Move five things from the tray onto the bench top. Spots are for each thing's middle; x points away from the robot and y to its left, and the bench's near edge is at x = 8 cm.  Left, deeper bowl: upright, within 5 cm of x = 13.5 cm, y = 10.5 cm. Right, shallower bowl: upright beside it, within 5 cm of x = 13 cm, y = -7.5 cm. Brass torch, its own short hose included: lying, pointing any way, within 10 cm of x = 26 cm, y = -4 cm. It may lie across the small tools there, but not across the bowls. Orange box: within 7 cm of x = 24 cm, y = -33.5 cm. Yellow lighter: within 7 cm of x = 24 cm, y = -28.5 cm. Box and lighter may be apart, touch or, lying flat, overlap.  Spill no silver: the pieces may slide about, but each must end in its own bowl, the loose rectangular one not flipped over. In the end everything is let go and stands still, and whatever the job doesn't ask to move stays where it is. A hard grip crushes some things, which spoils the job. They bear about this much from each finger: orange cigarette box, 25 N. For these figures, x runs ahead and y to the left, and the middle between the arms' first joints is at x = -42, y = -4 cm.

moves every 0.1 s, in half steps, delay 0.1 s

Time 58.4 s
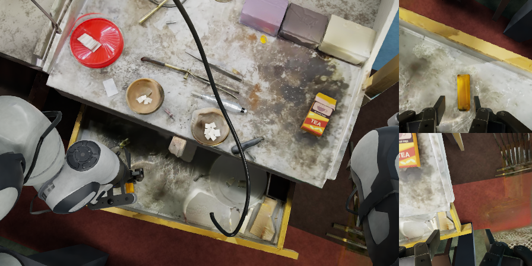C577 R591707270494599488588500453066e539581189 L445782277506600494402505483044e419612267

L494500499
L494500499
L494500499
L494500501
L494500499
L496500499
L496500499
L496498499
L496498499
L496498499
L496498499
L496498499
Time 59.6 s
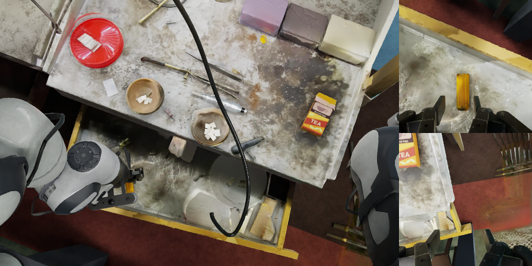C577 R591707270494599488588500453066e539581189 L444782277505600494402504482044e420612267

L496498499
L498498498
L498498498
L497498496
L497516496
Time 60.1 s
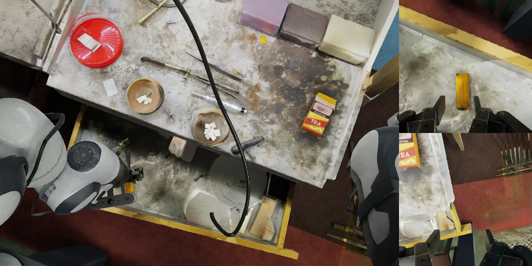C577 R591707270494599488588500453066e539581189 L444782277505600494402504483044e420612267

L499532494500498502500
L499532496
L502540498
L506540503
L509538507
L507536509
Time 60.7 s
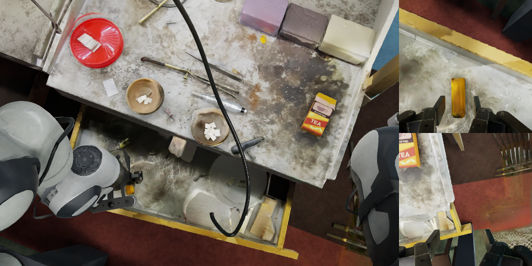C577 R591707270494599488588500453066e539581189 L443787275504600494402503482044e422616268

L507532507
L507524507
L507522507
L509522507
L507524507
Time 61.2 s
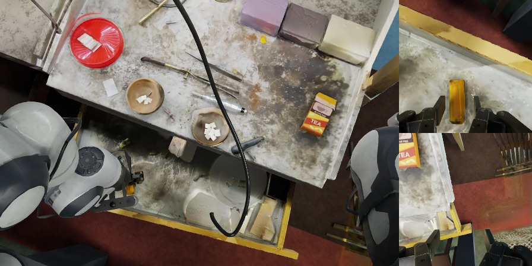C577 R591707270494599488588500453066e539581189 L443791275504600494402503482044e424621269

L507520507
L507516505
L507512505
L507508505
L507506505
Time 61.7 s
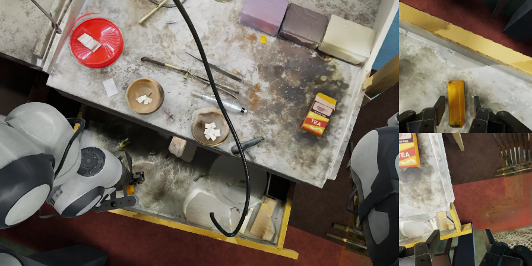C577 R591707270494599488588500453066e539581189 L443793276504600494402503482044e425623270

L507504505
L507504505
L507504505
L505506503
L505506503
L502506502
L502504502
L502504502
L504504501
L504504501
L505504503
L505504503
L503504504
L502504502
L502504502
L502504502
L502504502
L502504502
L502504502
L502504502
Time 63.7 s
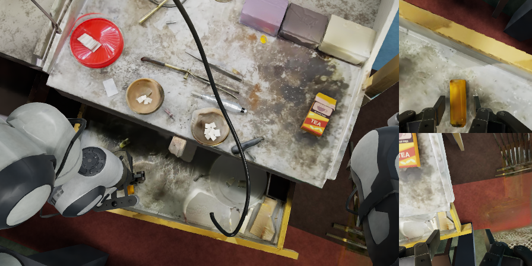C577 R591707270494599488588500453066e539581189 L444793276505600495402504482044e425623270

hold
hold
hold
hold
hold
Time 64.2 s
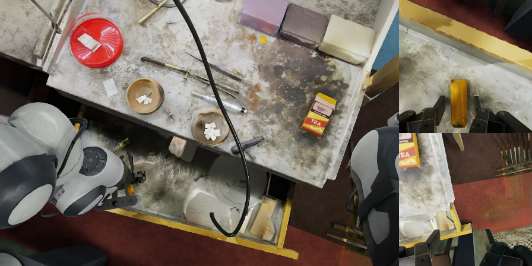C577 R591707270494599488588500453066e539581189 L444794276505600495402504482044e425624270

L500498498500500500460
L500498498500500500460
L500498498500500500460
L500498500500500500476
L500498500500500500479
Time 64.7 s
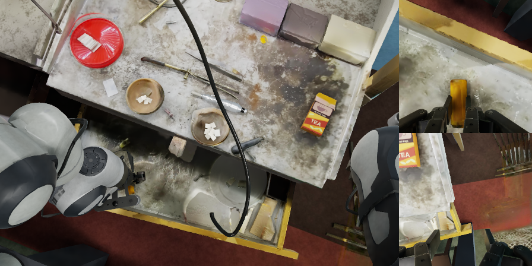C577 R591707270494599488588500453066e539581189 L444794276505600495402504482021e425624270

L500498500500500500479
L500498500500500500479
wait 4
L500476500
L500454500
L517412504498490500490
L531372504496480501490
L549340501492468501490
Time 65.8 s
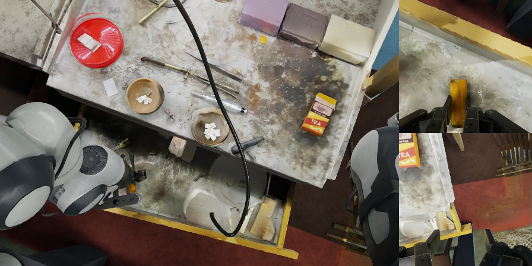C577 R591707270494599488588500453066e539581189 L446791278505600496402504481021e424621269

L535362493492472501490
L537358493492468501490
L540362495492462501490
L552358497490454501490
L567350501490450501490
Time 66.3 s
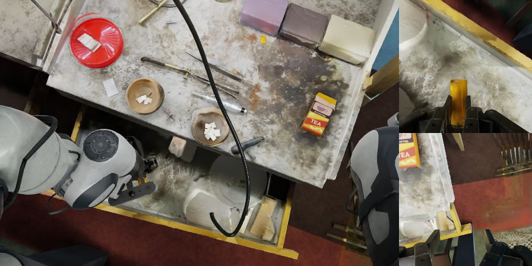C577 R591707270494599488588500453066e539581189 L457770280506600493407503463021e418602258

L575346506490448501490
L585350513492448501490
L593356517492446499490
L601368518492444499490e468456444
L604378520492444499490
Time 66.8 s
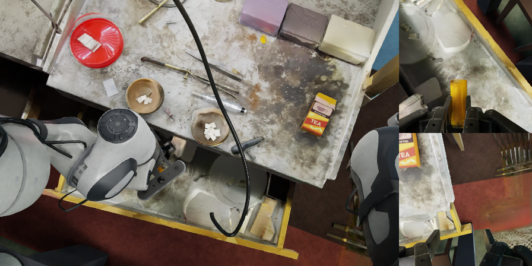C577 R591707270494599488588500453066e539581189 L473745282509599491424501435021e411588245

L606388522492444501490
L608396526492444501490
L602412524492448501490
L592426526494452501490
L578440526496458501490
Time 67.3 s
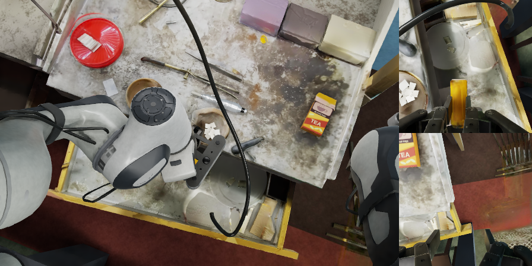C577 R591707270494599488588500453066e539581189 L494726285513599490449498414021e411585240

L575452530496458503490
L579460532496458503490
L577468532496460503490
L584478537498460502490
L587486543501458504490
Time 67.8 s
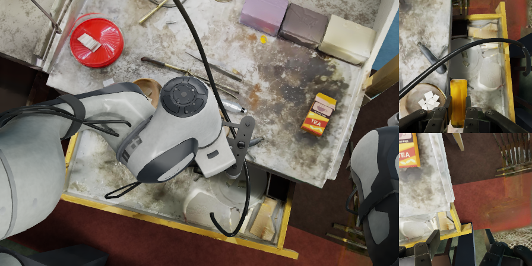C577 R591707270494599488588500453066e539581189 L509716287516598492472497404021e414586238

L579492544501462504490
L579498550501462506490
L582502555503460506490
L572506555503462506490
L575514560505462505490
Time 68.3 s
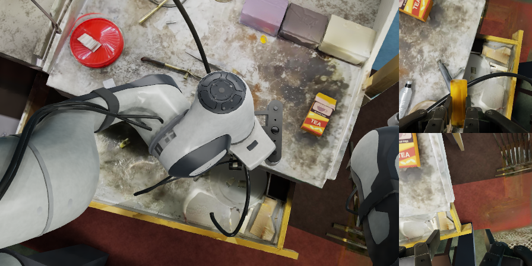C577 R591707270494599488588500453066e539581189 L524714291518598495496496400021e422592240

L577522564505460505490
L569524565505462505490
L570534569505462505490
L569540575505462505490
L565542576505462505490
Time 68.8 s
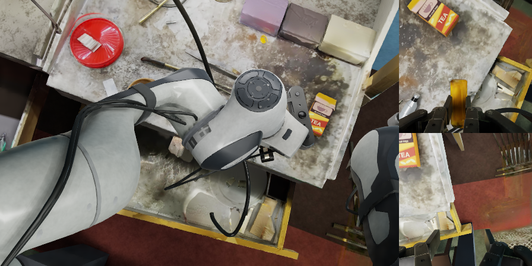C577 R591707270494599488588500453066e539581189 L538717297519598500519496402021e431601242

L563550580507462505490
L563558580507462505490
L557558579507466505490
L550562574507470505490
L542560569507474505490
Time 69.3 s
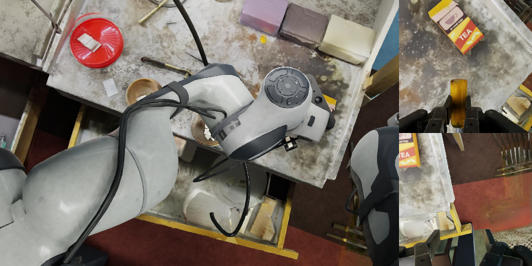C577 R591707270494599488588500453066e539581189 L549726305518598504539497408021e441616245

L531554562507478505490
L519540554505482503490
L510532545505488503490
L501526540505490503490
L497524535505492503490
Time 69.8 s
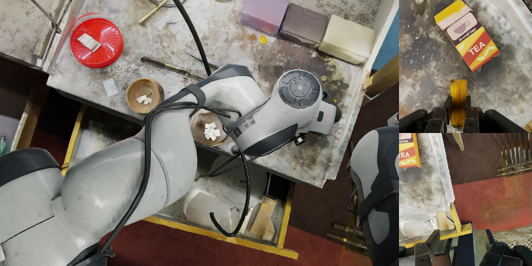C577 R591707270494599488588500453066e539581189 L555735310517598506547498412021e447629247

L494522533505494503490
L492522531505494503490
L492514531505494503490
L494516533505494503490
L494516533505494503490
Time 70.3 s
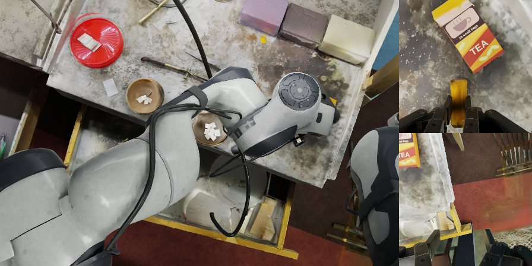C577 R591707270494599488588500453066e539581189 L555739310516598506547498412021e447632247

L494518533505494503490
L492514531505494503490
L492510531505494503490
L492504531505494503490
L492502531505494503490
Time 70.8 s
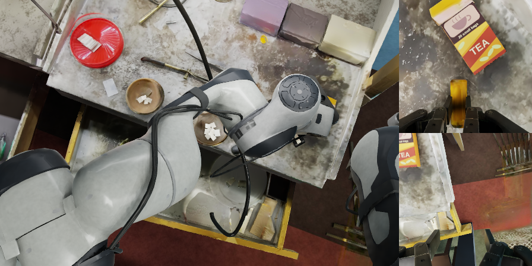C577 R591707270494599488588500453066e539581189 L555741310516598506547498412021e448634248

L490502532505494503490
L490502532505494503490
L490502532505494503490
L490502532505494503490
L490502532505494503490
L490502532505494503490
L490504528505494503490
L493504519
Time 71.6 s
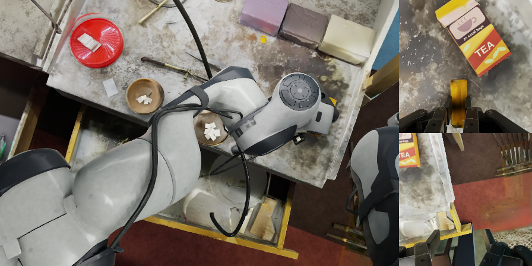C577 R591707270494599488588500453066e539581189 L555741312516598508549499413021e448634248

L497502510
L497502505
L496502503
L496502503
L496502503
L496502503
L496502503
L496502503
L496502503
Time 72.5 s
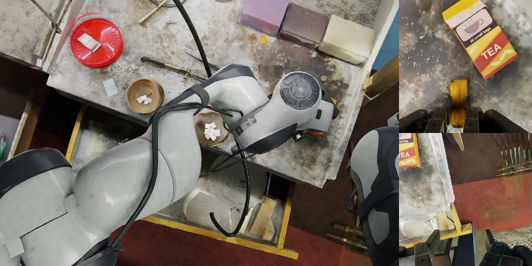C577 R591707270494599488588500453066e539581189 L555741314515598509550501413021e448635248

L496502503
hold
hold
hold
hold
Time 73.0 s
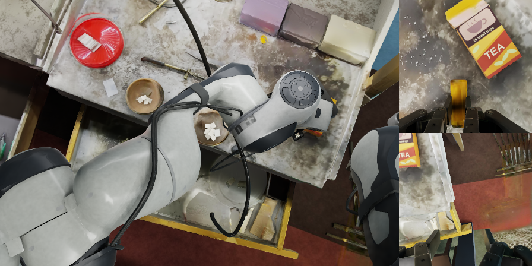C577 R591707270494599488588500453066e539581189 L554741315514598509550501413021e448635249

L501502496
L501502496498500498523
L501502496498500498523
L501502496498500498523
L502500498500502500513
L502496498
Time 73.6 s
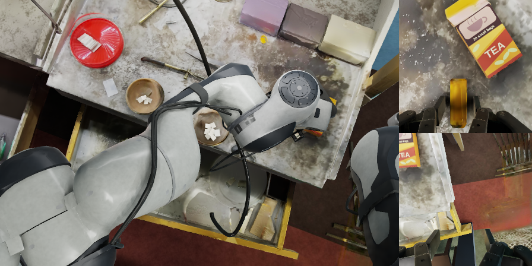C577 R591707270494599488588500453066e539581189 L554742314514599509550500414044e448636249

L504494499
L504494499
L504494499
L502494500
L502494500
L502494500
L502476500
L502458500
L500422498
L493390493
L481366482
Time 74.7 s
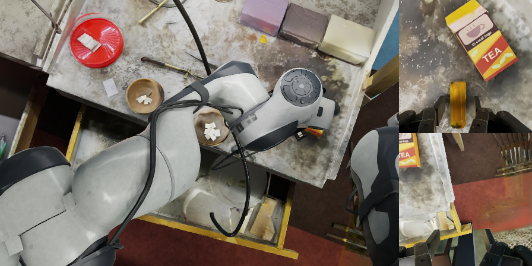C577 R591707270494599488588500453066e539581189 L555738315516598509550500413044e447634249

L470356474
L461374465
L450394460
L448426461
L451448464
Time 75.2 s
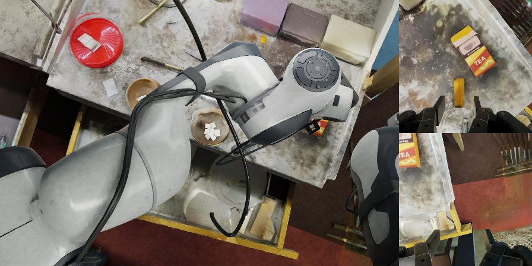C577 R591707270494599488588500453066e539581189 L556715313517598509549500413044e444622246

L456470474
L463484479
L468492484
L472494486
L474494487
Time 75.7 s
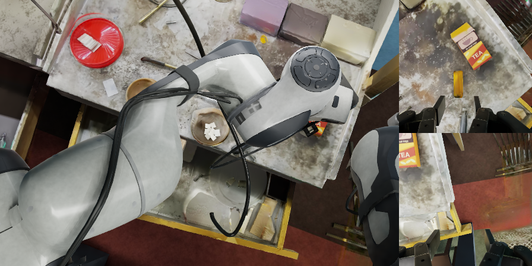C577 R591707270494599488588500453066e539581189 L553711311516598509549500413044e442616244

L476494489
L478500489
L481510491
L485520494
L487524496
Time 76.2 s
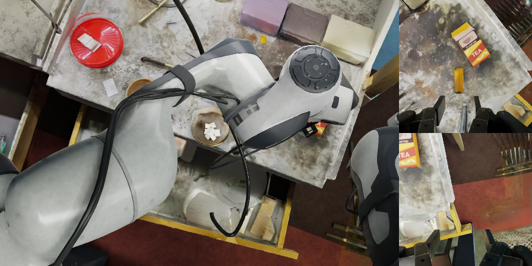C577 R591707270494599488588500453066e539581189 L551707310516598509549501413044e440612243

L490524497
L492522497
L494522497
L494520497
L494518499
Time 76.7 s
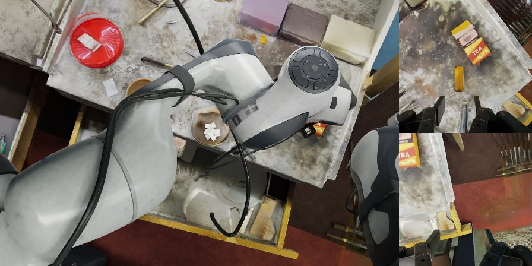C577 R591707270494599488588500453066e539581189 L550708309515598509549501413044e440612243

L496516499
L498514498
L498514498
L498512498
L498512500
L498512500
L498512500
L498512500
L498512498
L500512498
L500510498
L502508500
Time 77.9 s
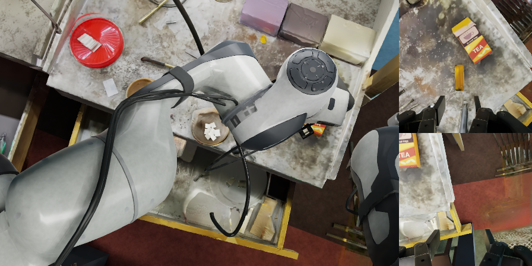C577 R591707270494599488588500453066e539581189 L550709309515599509549501413044e440612243

L502506500
L502506500
L502506500
L502506500
L502506500
L500506502
L500504502
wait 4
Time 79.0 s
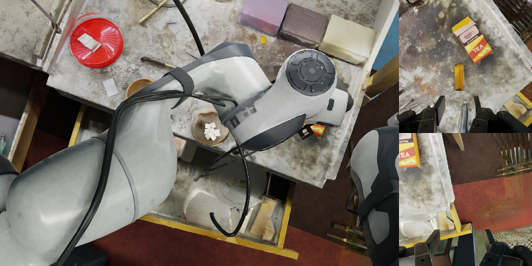C577 R591707270494599488588500453066e539581189 L549709309514599509550501413044e440612243

hold
hold
hold
hold
hold
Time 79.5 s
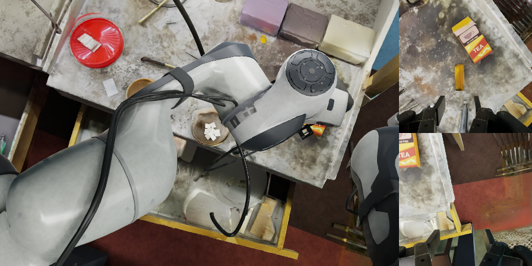C577 R591707270494599488588500453066e539581189 L549709309514599509550501413044e440612243

done
